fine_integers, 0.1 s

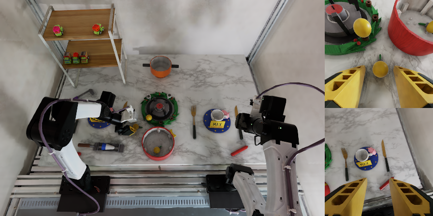R 204 -354 195, 53 -13 -84, -23 -97 0, 41. L 270 119 23, -2 -74 -67, -100 -4 8, 53. Camera -109 -6 850, 50 -1 -86, -1 -100 1
20410,-35444,19451,29321,-3441,8635,4147,26991,11864,2278,17792,-16445,7057,5252

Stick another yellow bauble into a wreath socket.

20417,-35447,19464,29313,-3434,8654,4206,26993,11857,1953,17824,-16412,7070,5230
